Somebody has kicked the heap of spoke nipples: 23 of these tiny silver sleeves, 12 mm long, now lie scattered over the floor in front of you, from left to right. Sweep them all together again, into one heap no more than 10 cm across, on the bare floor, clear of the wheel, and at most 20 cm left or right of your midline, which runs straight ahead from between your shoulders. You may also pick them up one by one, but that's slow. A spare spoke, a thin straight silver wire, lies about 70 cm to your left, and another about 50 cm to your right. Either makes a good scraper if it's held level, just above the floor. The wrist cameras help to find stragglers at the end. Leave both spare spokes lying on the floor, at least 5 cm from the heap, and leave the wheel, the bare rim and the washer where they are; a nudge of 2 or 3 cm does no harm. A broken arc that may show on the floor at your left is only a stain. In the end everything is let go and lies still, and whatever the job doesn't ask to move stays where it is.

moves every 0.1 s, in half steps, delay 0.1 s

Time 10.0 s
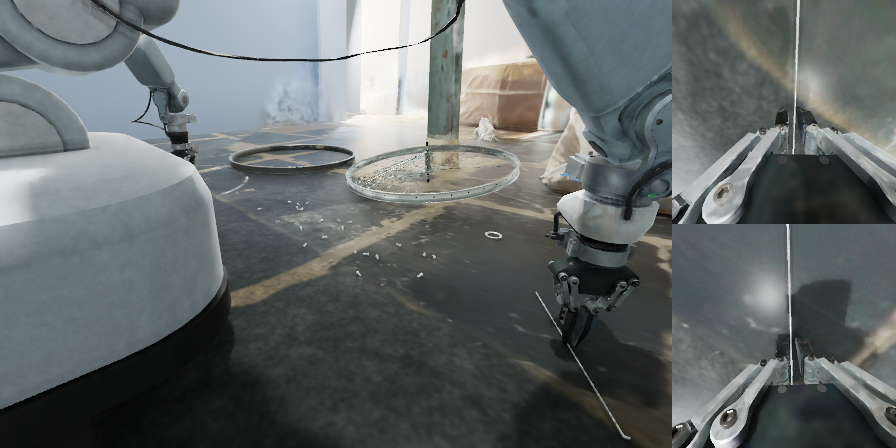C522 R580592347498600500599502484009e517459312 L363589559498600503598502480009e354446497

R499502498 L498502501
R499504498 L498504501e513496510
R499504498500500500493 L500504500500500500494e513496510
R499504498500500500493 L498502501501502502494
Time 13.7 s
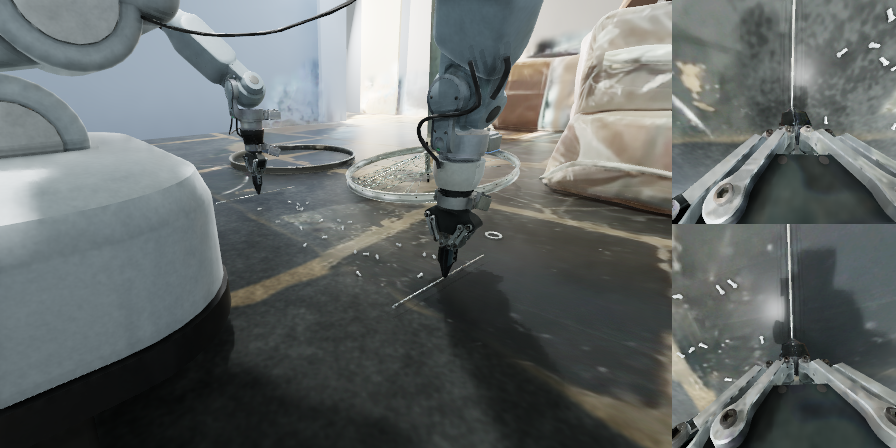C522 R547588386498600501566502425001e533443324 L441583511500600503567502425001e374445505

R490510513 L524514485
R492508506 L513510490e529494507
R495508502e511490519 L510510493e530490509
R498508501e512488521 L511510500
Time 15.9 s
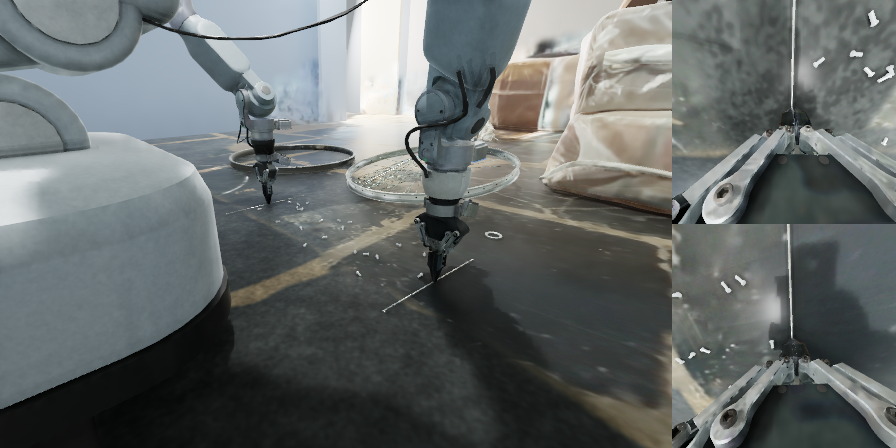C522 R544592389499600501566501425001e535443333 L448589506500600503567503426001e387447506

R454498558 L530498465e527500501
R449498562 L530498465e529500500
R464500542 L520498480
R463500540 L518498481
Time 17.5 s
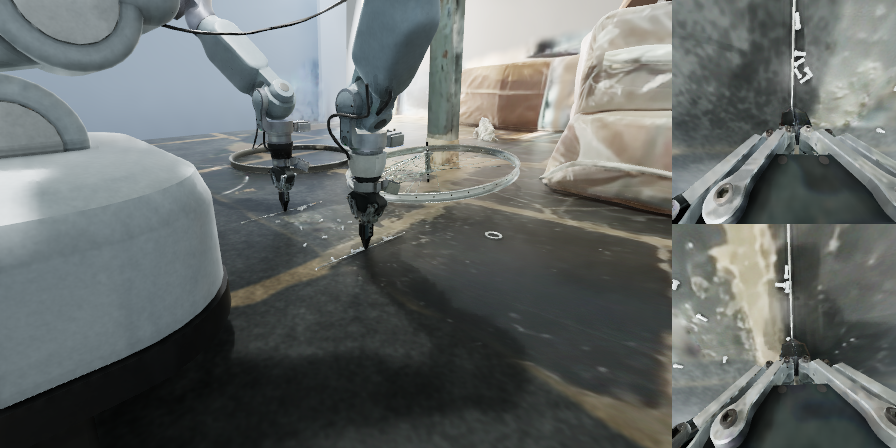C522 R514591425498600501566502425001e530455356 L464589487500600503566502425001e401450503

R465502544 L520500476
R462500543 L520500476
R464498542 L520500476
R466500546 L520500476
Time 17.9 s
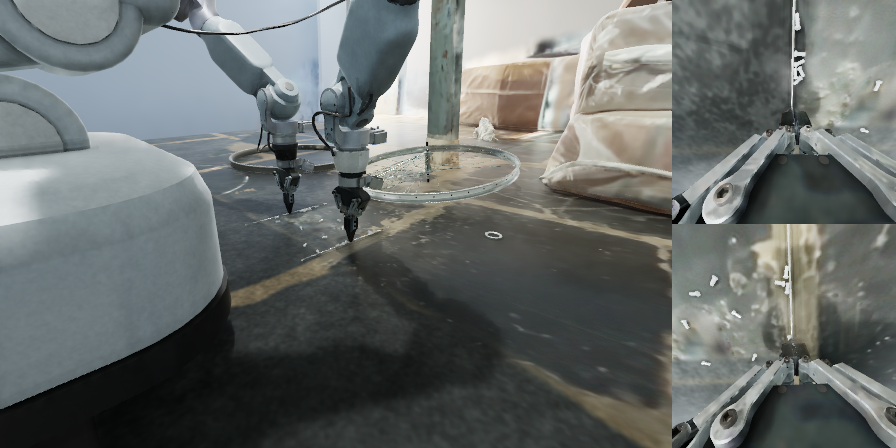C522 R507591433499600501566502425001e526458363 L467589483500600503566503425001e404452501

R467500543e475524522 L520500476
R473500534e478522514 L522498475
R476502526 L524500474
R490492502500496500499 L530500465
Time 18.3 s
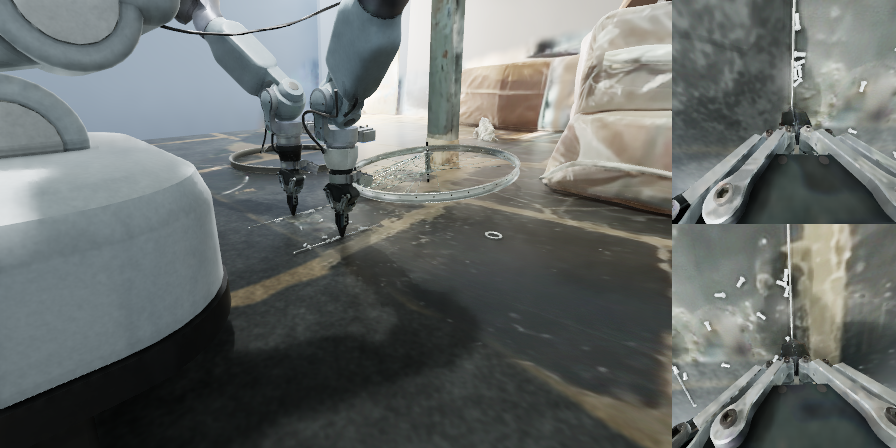C522 R502591440499600501566501425001e523461367 L471589479500600503567503425001e407453500

R512482464500492500499 L530500465
R531482436500482500499 L526500471
R521484434501474502499 L525500472
R509488446501478502499 L519500478
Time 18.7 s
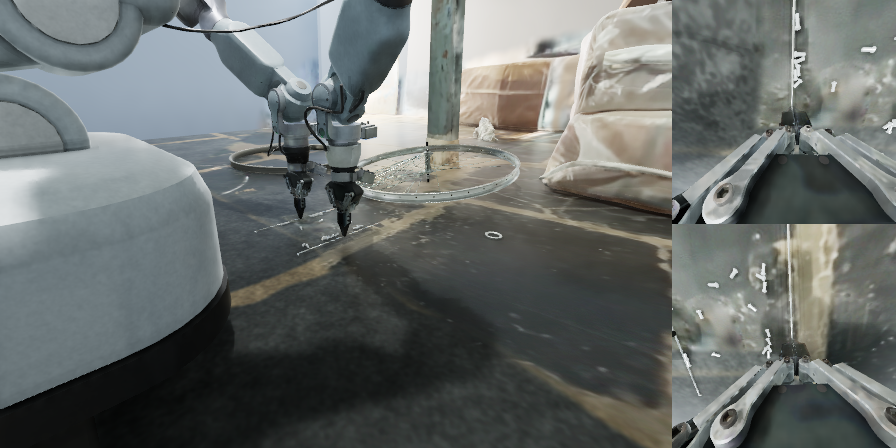C522 R504589433499600501572501431002e526458362 L477589472500600503566503425001e412456497

R508492444500476500499 L518500477
R506494436500470500499 L522500475
R504498446500478500499 L519498478
R503498444500476500499 L519498478
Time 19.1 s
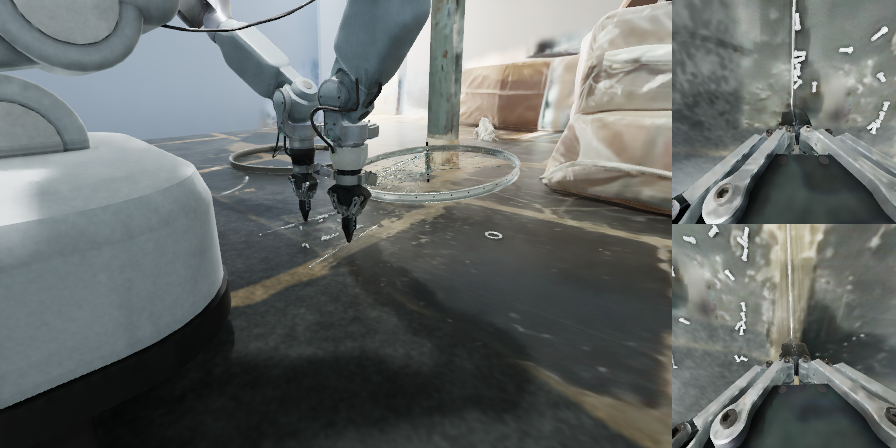C522 R506588421499600501584501445002e531453354 L481589468500600503566502425001e415457495

R503496437501470502499 L521500478
R505498443498478501499 L520500476
R500498450498476501499e519466494 L520500476e508516483
R495496450501466502499e522458501 L522500475e511520480
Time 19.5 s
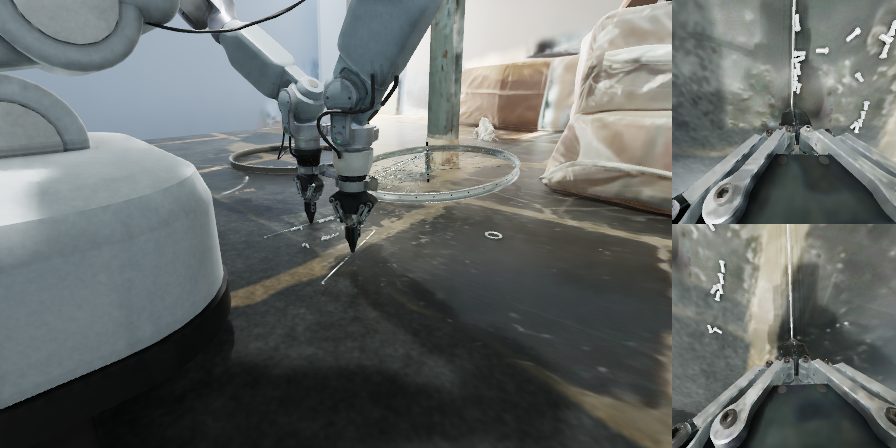C522 R507588411499600501592502461002e534448348 L484589464500600503566503425001e418459492

R495498445500462500499 L529500463
R487500456497462499499 L529500463
R472500477498462501499 L527500468
R471500489500462500499e509478544 L527500468
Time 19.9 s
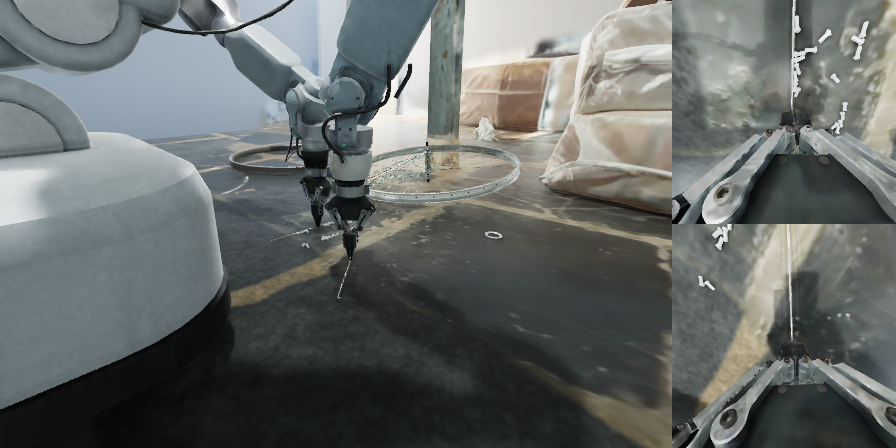C522 R505588402499600500599501486002e537442349 L489589457500600503566502425001e422462488

R466500502500462500499e506478563 L528500465
R464500507500460500499 L528500465
R458502519500460500499 L526500469e511520471
R451504524498462501499 L525500472e508520473
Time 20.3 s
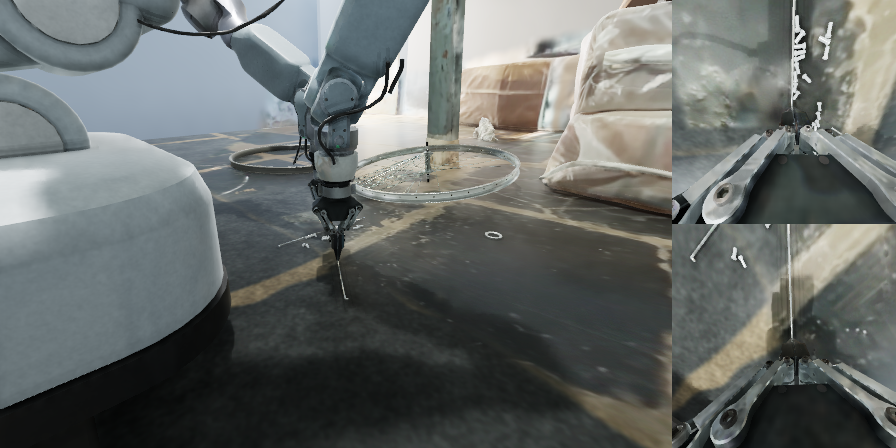C522 R498588403499600500599501514002e537439360 L495589451500600503566503425001e426463483

R446502537498462501499e481490596 L496498500
R448502541500462500499e476486605 L473492532
R460502538502466499499 L454494558
R468504527499472498499 L457492556
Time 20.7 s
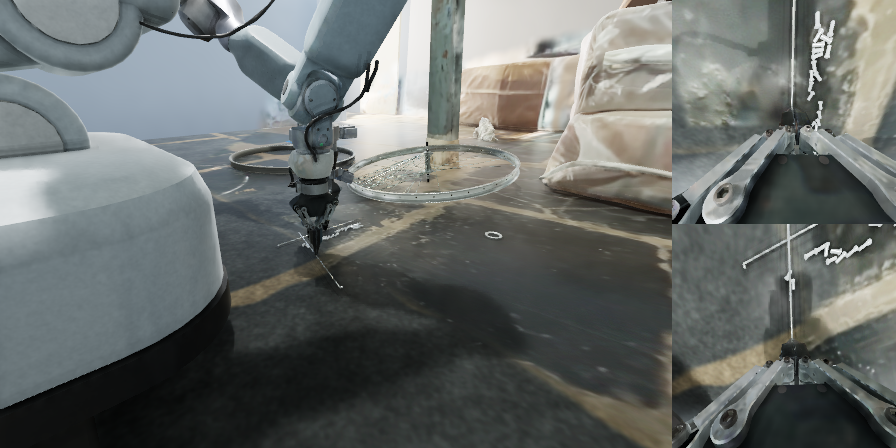C522 R487588410498600500592502540001e534439376 L493589453500600503567503426001e423465484

R469504525499474498499 L455494551e445492533
R480502520500484500499e483492545 L473496532e462498519
R484502514500488500499e483490540 L471498528
R482502519499482498499 L465496535
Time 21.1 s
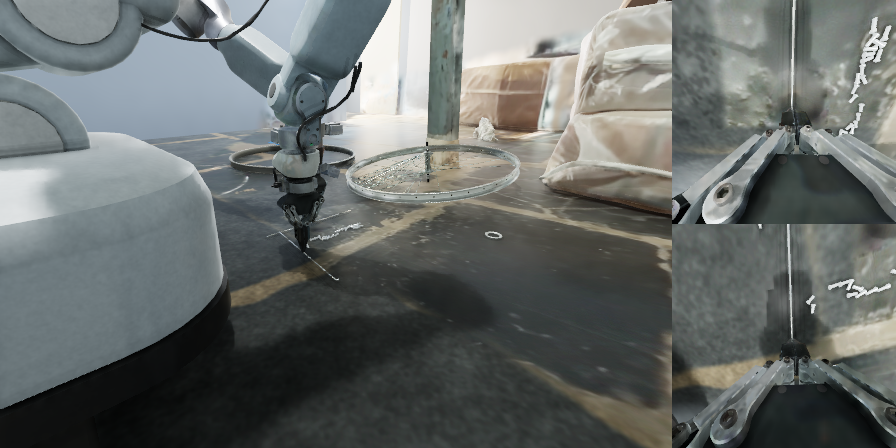C522 R481589414498600499585502553001e529439386 L485588463500600504567503426001e414463490

R471502524500478500499 L450498560
R481500517500486500499 L468498541
R495502509499492498499 L474498531
R496504506 L474498531
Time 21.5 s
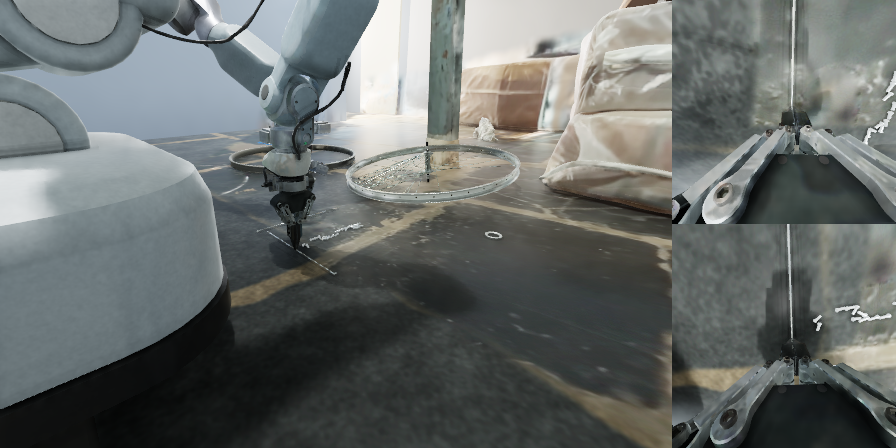C522 R477589417499600499578502563001e526438392 L477588471500600503567502426001e407460495

R494504507500496500499 L468500541
R495504502500496500499 L474500531
R495504502 L483498521
R496502500500498500499 L489498514
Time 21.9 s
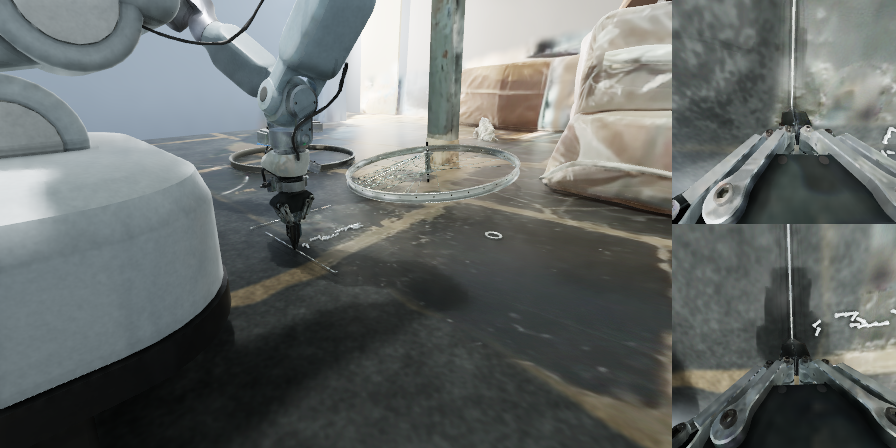C522 R476590419499600499576501565001e525439394 L472588478500600503567502426001e403458498

R497504499 L492500512
R499506498 L493502510
R499508498 L490502513
R499508498 L489502516
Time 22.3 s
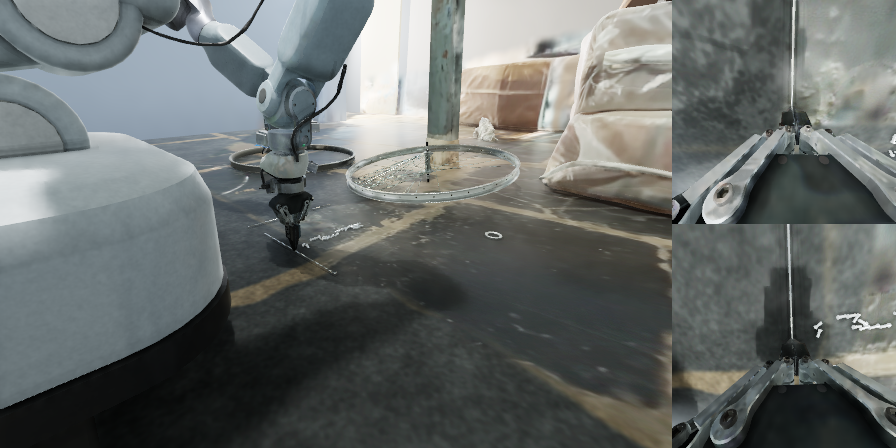C522 R476591419499600499576501565001e524439394 L470589480500600503567502426001e401457499

R500508500 L489502516e500486509
R498508501 L489502516e502486510
R499506498 L494500511
R499504498e502506490 L499498507
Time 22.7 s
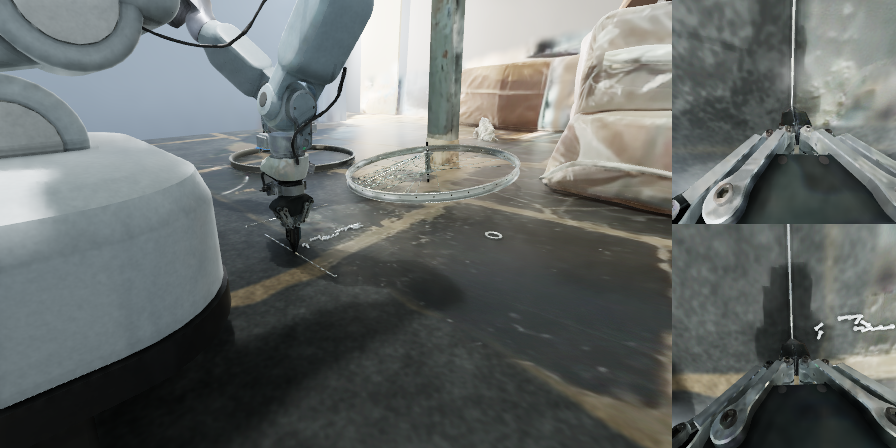C522 R476592419499600499576501565001e524440394 L468589482500600503567502425001e401455500

Re502506490
R498502496
hold
hold
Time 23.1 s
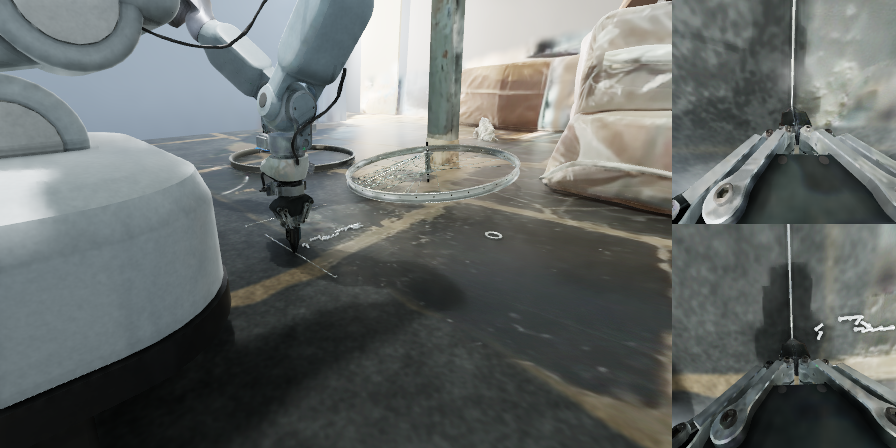C522 R476592419499600499576501566001e524441393 L468589483500600503567502425001e401455500

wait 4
R499500498 L500500500500500500514
R502496499 L500500500500500500508
R516496512 L500496500500500500515
R534498527 L500494500500500500510
R551500541 L500472500500500500532
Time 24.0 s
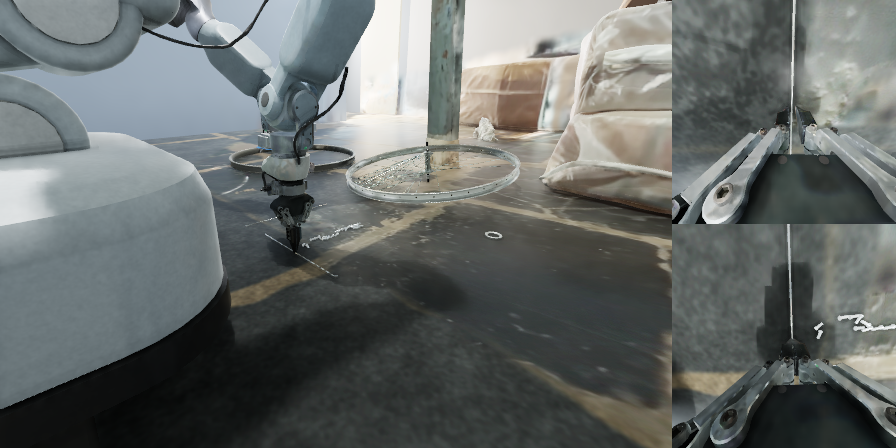C522 R477592420499600499576502565001e524440394 L468589483500600503567502426013e400454500

R555500545 L498450501500500500526
R548500540 L499434507499500498540
R544498535e505498496 L497428508499500498531
R537500529e505502491 L493428510500500500521
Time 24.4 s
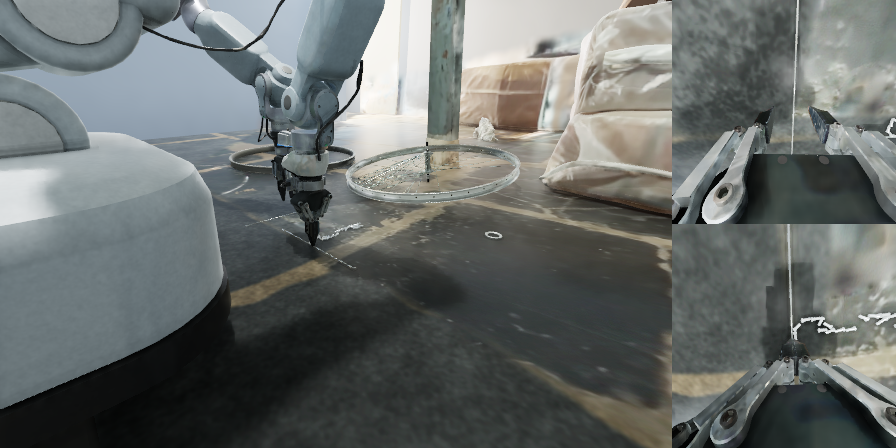C522 R486592428499600499575501566001e524437396 L466579484499600503567503426054e396450504

R536500532 L492428508499502498530
R536500532 L491428510499502498524
R534500533 L490436513500500500517e477456521
R544498535 L497446508499502498515e486462517
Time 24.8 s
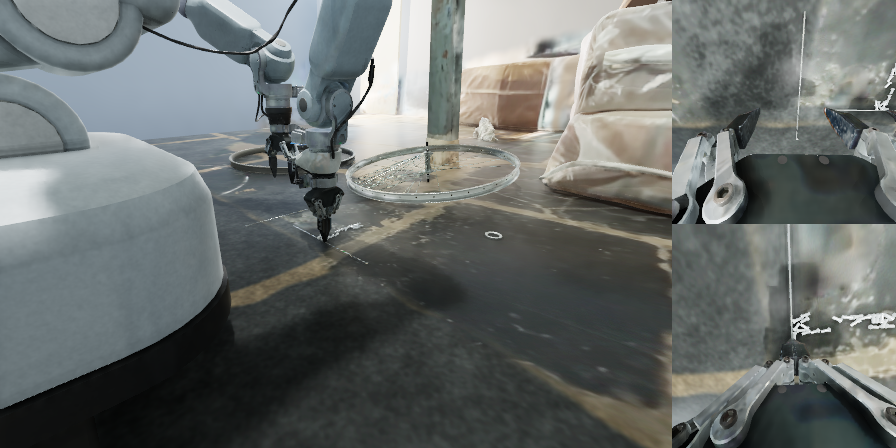C522 R493592433499600499576502565001e524437396 L464565487499600503568502426089e390442508

R550500539 L493454510502502499511
R558498546e497508499 L492474506500500500508
R558498546e498512495 L499492498
R546500539
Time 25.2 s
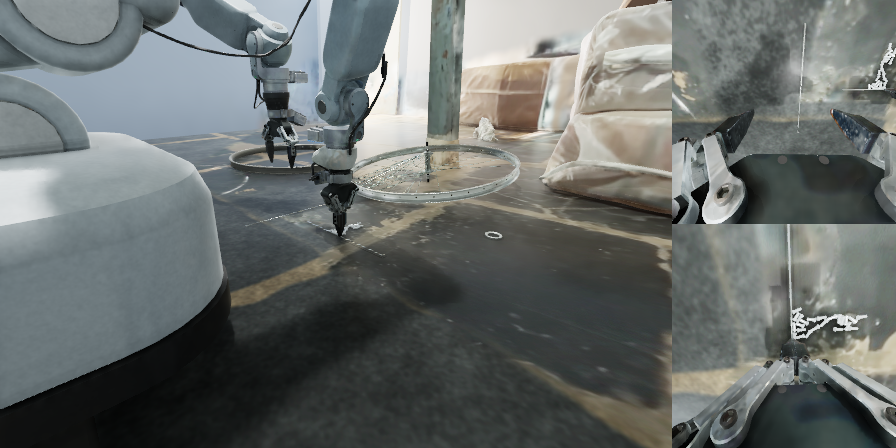C522 R502592441499600499575501566001e523437397 L463558489500600503567502426101e387437510

R539502533
R507494510 Le511488506
R484488483 Le513486505
R454490461e521502469
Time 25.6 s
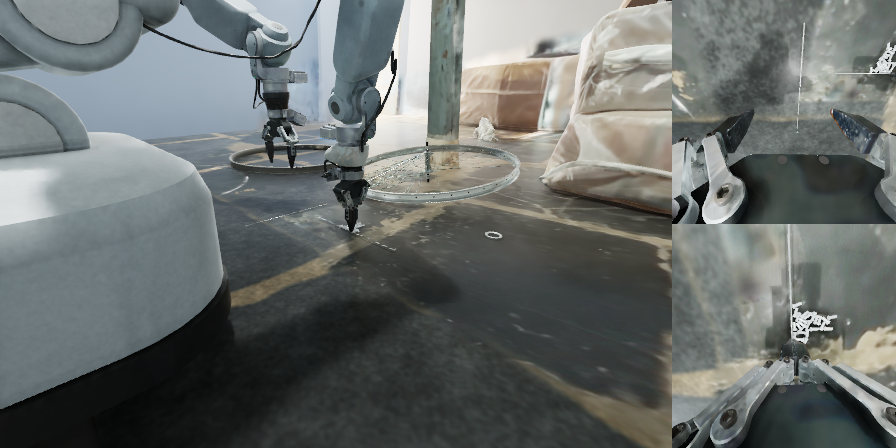C522 R507591445500600499576500565001e523438397 L463558489500600502567502426101e388436511

R444494457e519508465
R446498463
R453500468
R465500476
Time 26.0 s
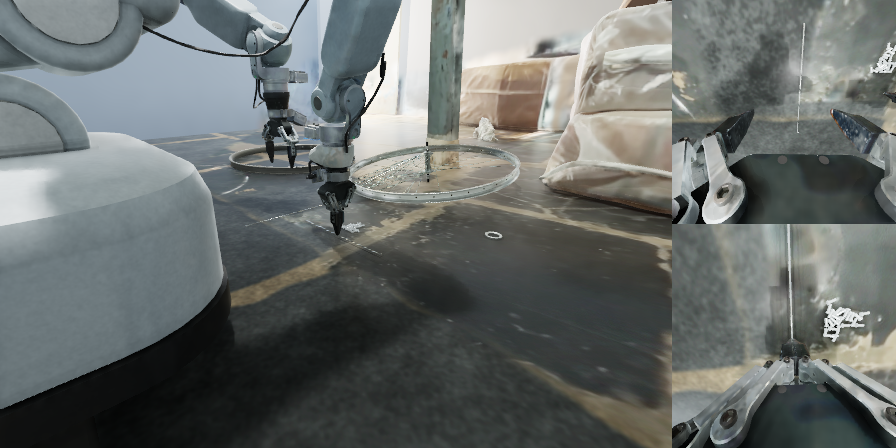C522 R499590438500600499576501565001e526438392 L463558489500600502567502426101e389435511

R470502476 Le513486505
R474502481 Le513484505
R479502483
R484500489
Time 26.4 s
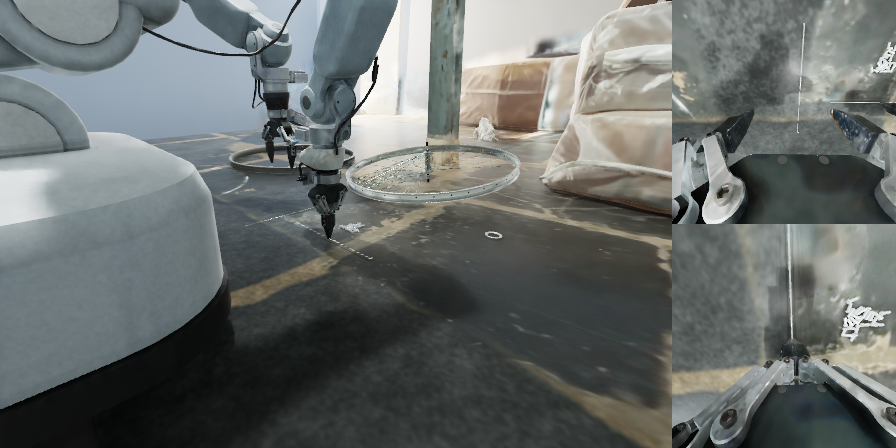C522 R494590434500600499576501565001e527439390 L463558489500600503567502426101e390433511

R487502490e498496510
R490504493e494494511
R491504491
R490504491
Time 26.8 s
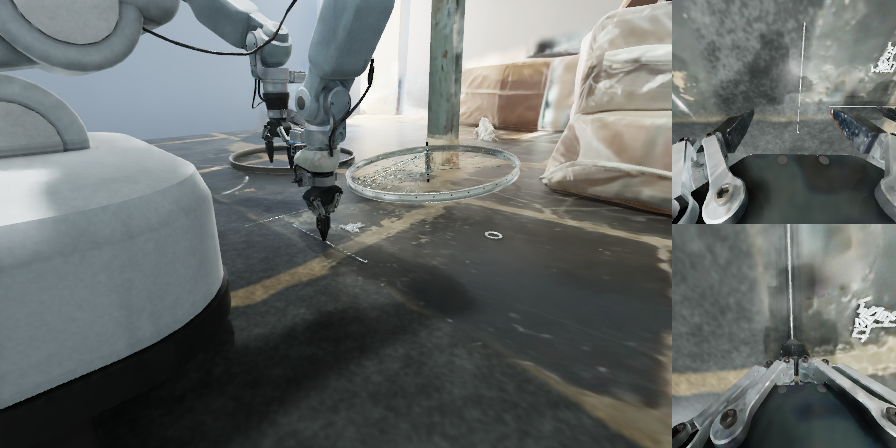C522 R491591432499600499576501565001e526439391 L463558489500600502567502426101e390433511

R490504491 Le512488503
R492504492 Le511488504
R498502496
hold
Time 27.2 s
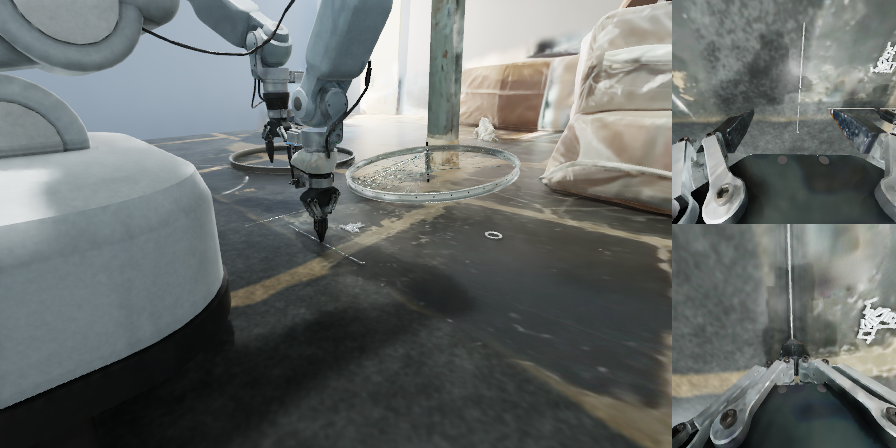C522 R490591431499600499576501565001e526440391 L463558489500600502567502426101e391432512

hold
hold
R499500498498500501514
R499500498498500501508
R502498499500500500514
